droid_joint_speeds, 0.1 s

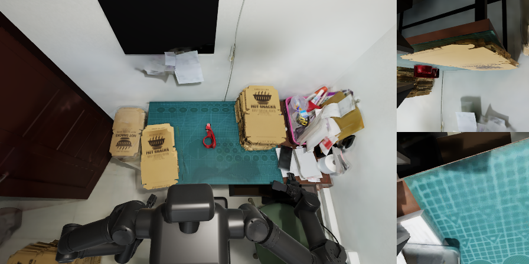R joints 67 -53 -32 -101 21 3 24, 201 -591 -7, 46 -13 -88, 85 -23 47, 86. L joints 46 69 -56 -123 130 -46 -63, 100 237 68, 91 -39 -13, 13 -4 99, 40. Camera 65 -36 1237, 36 1 -93, 0 -100 -1

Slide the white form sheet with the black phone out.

[-0.03, -0.01, 0.10, 0.06, 0.01, -0.01, -0.08, 0.21, 0.00, 0.00, 0.00, 0.00, 0.00, 0.00, 0.00, 0.62]
